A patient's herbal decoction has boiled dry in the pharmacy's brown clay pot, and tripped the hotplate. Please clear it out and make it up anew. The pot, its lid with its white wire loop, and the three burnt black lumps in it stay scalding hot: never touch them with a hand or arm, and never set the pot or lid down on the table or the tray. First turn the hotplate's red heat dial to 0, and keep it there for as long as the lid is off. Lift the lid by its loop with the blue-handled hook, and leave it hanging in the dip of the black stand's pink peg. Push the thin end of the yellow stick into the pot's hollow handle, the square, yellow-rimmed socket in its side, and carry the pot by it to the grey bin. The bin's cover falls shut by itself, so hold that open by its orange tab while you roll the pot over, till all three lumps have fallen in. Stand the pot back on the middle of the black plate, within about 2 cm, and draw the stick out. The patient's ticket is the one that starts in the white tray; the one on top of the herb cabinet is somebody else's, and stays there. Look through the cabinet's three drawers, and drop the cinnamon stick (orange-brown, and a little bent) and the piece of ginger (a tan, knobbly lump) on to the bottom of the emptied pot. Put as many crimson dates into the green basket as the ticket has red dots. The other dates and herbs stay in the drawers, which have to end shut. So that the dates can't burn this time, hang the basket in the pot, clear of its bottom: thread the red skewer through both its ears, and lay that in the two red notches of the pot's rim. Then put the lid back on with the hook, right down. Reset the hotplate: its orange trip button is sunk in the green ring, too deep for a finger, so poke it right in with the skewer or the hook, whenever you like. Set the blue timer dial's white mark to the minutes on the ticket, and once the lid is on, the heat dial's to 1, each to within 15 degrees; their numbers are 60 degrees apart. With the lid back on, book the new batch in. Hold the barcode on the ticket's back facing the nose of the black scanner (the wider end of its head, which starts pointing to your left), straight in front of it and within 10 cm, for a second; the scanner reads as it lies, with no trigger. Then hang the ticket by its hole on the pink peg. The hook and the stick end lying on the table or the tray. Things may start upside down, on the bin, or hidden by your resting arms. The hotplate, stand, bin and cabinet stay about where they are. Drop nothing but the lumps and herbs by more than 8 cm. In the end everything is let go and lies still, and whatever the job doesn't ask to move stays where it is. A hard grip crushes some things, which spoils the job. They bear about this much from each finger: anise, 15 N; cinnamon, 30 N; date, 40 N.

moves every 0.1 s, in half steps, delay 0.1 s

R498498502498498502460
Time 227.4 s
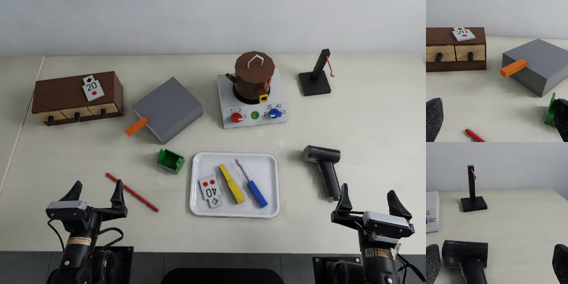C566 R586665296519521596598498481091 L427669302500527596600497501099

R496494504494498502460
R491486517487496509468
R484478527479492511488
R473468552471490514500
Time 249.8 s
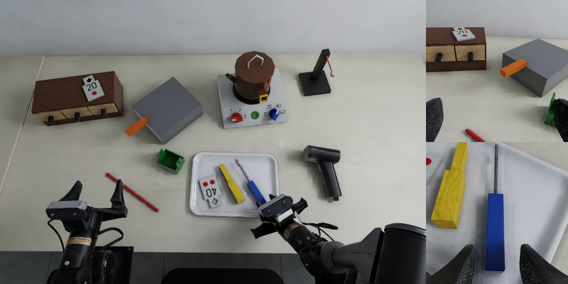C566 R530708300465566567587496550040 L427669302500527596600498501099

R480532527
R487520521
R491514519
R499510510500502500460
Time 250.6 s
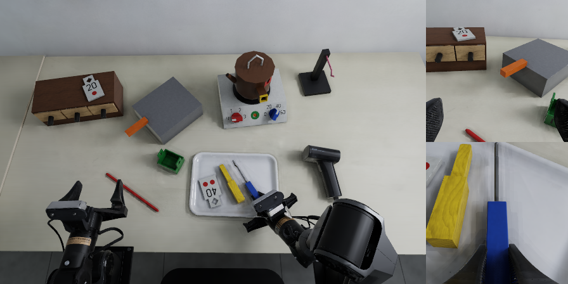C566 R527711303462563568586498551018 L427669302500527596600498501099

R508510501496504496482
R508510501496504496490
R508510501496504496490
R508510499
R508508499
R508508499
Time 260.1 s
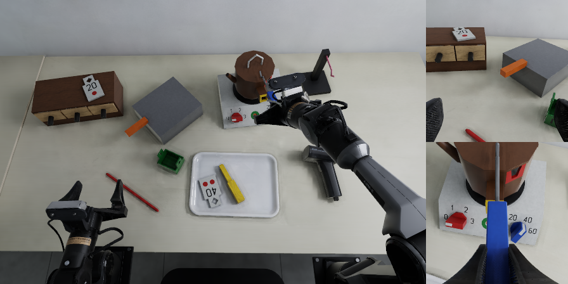C566 R538665352484576562597499526018 L427669302500527596600498501099

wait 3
R498500506
R497500512
R492498529
R487500543
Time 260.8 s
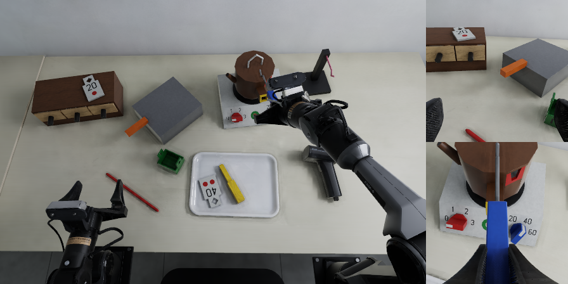C566 R538664353484576563597499526018 L427669302500527596600498501099

R485504555
R486508559
R489498547
R492486533
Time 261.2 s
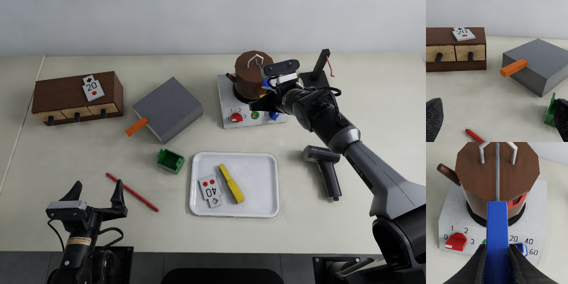C566 R535662363483575564597499526018 L427669302500527596600498501099

R497476516
R500470506
R502470502
R502464502
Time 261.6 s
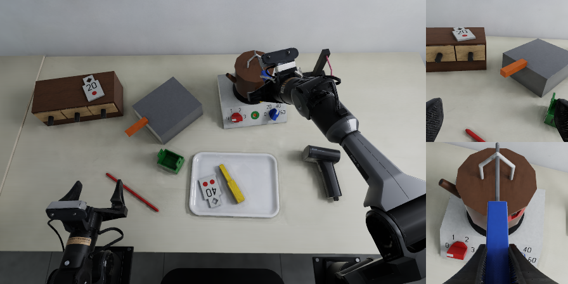C566 R535657364484577562597499526018 L427669302500527596600498501099

R500462504
R498462506
R498470506
R498478506
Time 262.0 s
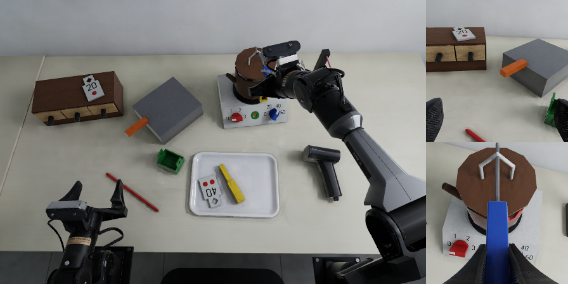C566 R535653364485577562597499526018 L427669302500527596600498501099

R498486506
R498490506
R498492506
R498494506
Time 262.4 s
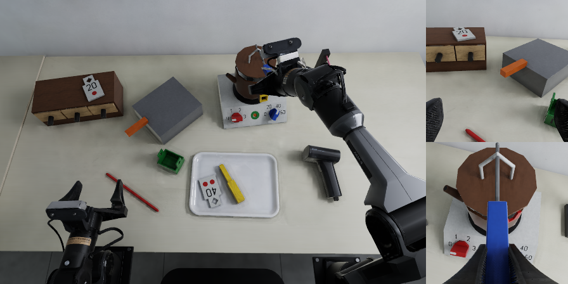C566 R535652364485577562597499526018 L427669302500527596600498501099

R498494506
R498494506
R498496504
hold
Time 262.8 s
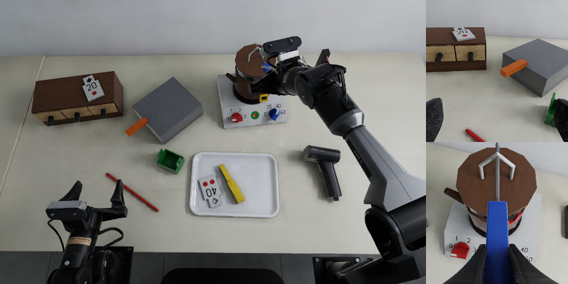C566 R534651365484577562597499526018 L427669302500527596600498501099

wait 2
R504498496
R507498490
R517492477
R526488462
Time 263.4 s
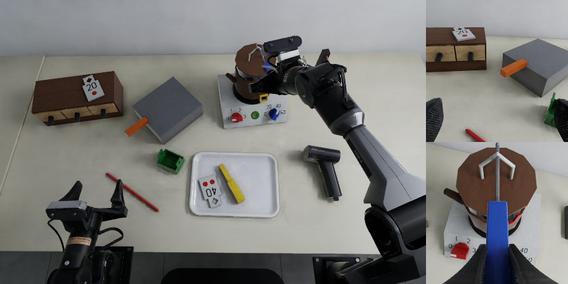C566 R535652364484577562597499526018 L427669302500527596600498501099

R539480447
R550478437
R564484430502504502490
R574492429
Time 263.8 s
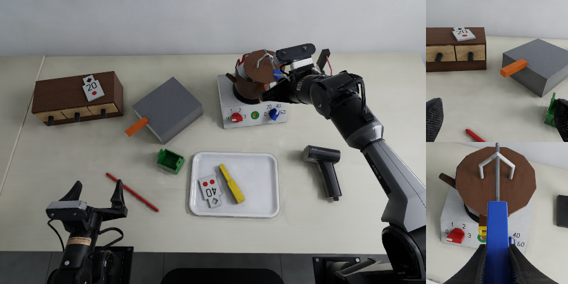C566 R543649354485577561597499525018 L427669302500527596600498501099

R582506435502506502490
R585514443502506500490
R587522450504506500490
R587526454504506502490
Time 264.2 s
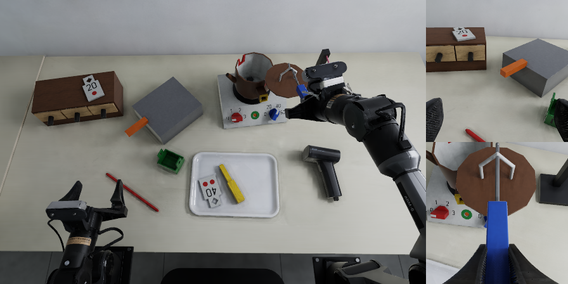C566 R560652343487578561598500521018 L427669302500527596600498501099

R587528456504506502490
R587528456504506502490
R588530458504506500490
R588532460506506500490
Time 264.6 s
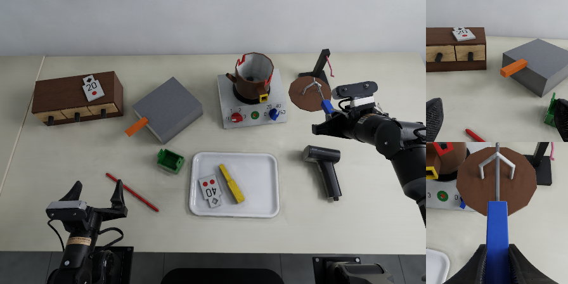C566 R573657336489578562599500517018 L427669302500527596600498501099

R585538477506504500490
R582544491504504502490
R569546512
R556550527502504502490
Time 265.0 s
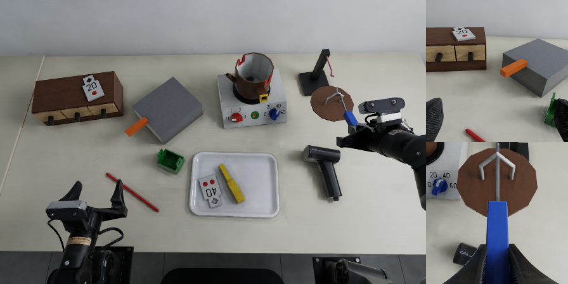C566 R587663334491577564599500515018 L427669302500527596600498501099

R540546532
R528540530
R517530521
R511520515
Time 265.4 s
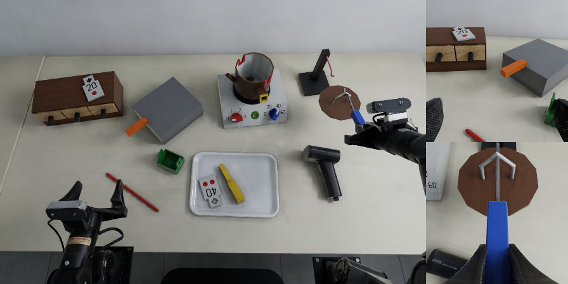C566 R593670338491577563599500514018 L427669302500527596600498501099

R505510510
R500504506
R498502504
hold
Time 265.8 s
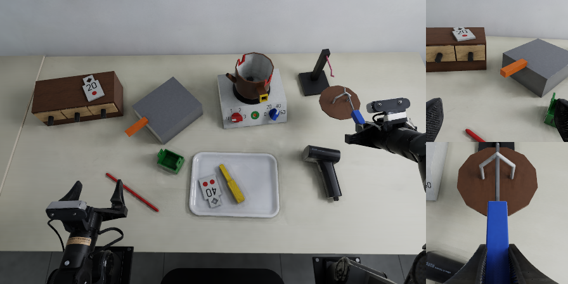C566 R594671339491576564599500514018 L427669302500527596600498501099

hold
hold
hold
hold
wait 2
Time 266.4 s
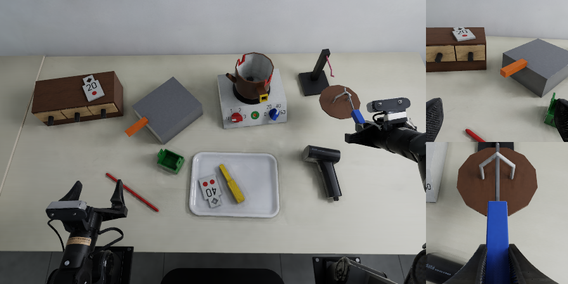C566 R594671340491576564599501513018 L427669302500527596600498501099

R500500504
R501500508
R499500520502502500490
R500502530
R497500540
R495500544502502500490
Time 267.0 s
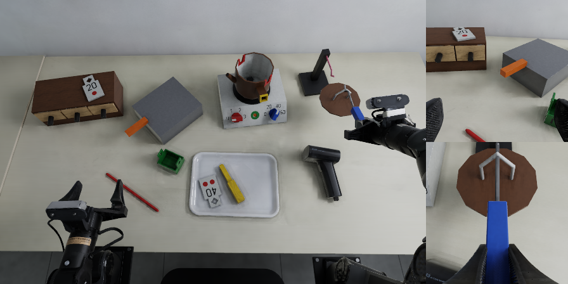C566 R594671345491576565599501512018 L427669302500527596600498501099

R493498547
R493498545
R493498545
R493498545
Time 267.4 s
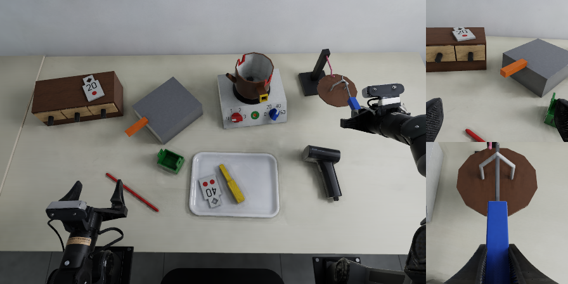C566 R593671353492576565599501512018 L427669302500527596600498501099

R495498542
R495498540
R496498532
R496498526
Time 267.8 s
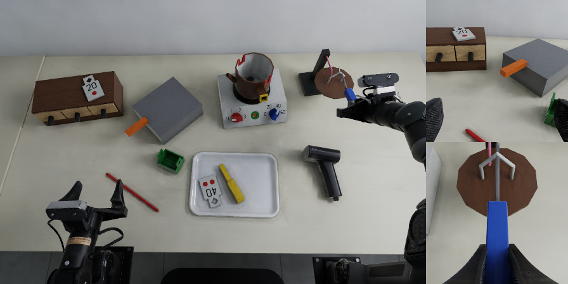C566 R593672359492576565599501512018 L427669302500527596600498501099

R497498518
R499498512
R498500506
R498502504
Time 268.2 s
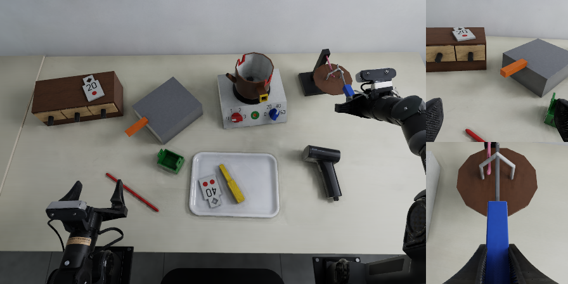C566 R592672361492576565599501511018 L427669302500527596600498501099

R498512502
R500518502
R498528500
R496534498
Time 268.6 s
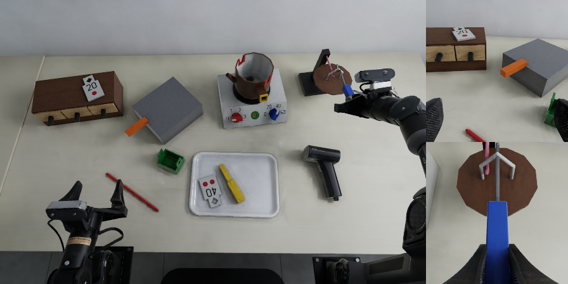C566 R593674362492575565599501511018 L427669302500527596600498501099

R496538496
R496540496
R498540494
R496544492
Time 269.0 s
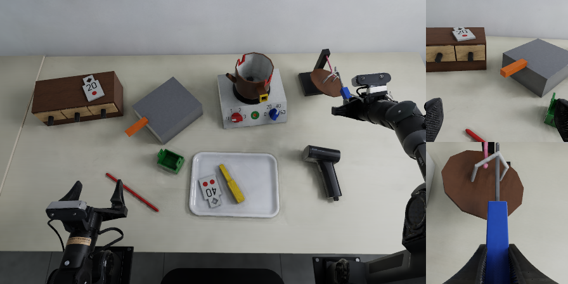C566 R593678362493574566599500511018 L427669302500527596600498501099

R498542476
R498538462
R501528448
R504514440
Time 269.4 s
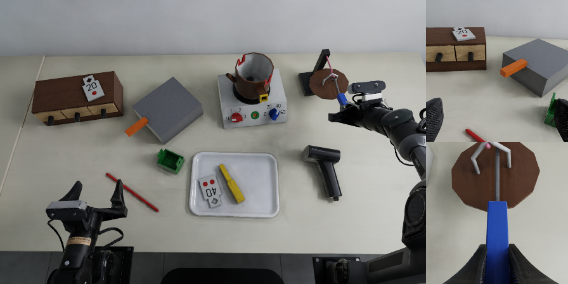C566 R592684357492575565599500511018 L427669302499527596600498501099

R506504441
R505502448
R501504460
R498504468
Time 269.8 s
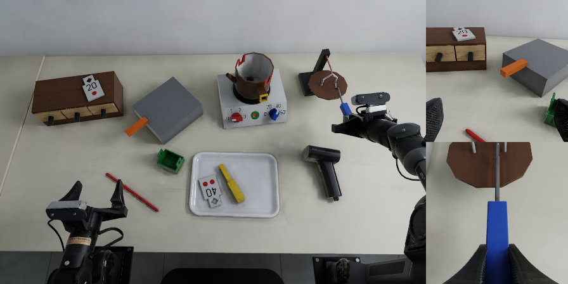C566 R594684351493575566599500511018 L427669302499527596600498501099

R497504476
R497504482
R495504486
R493506486
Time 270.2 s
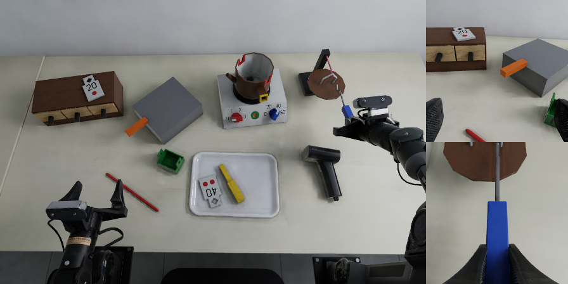C566 R594683350493575566599499511018 L427669302499527596600498501099

R493506486
R493506486
R495504488
R496502492
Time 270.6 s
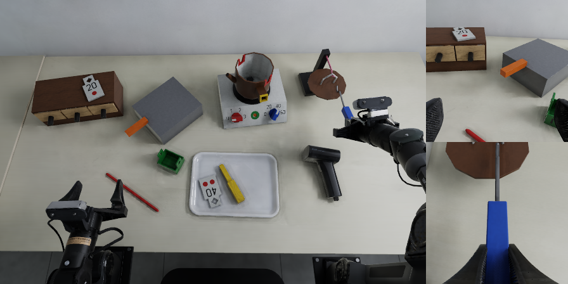C566 R594684349493575566599499511018 L427669302500527596600498501099

R496502496
R496502496
hold
hold
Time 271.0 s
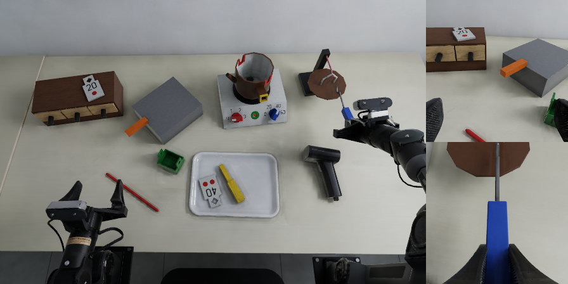C566 R594684349493575566599500511018 L427669302500527596600498501099

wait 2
R501498492
R501498484
R512502465498502498490
R523508450496506498490
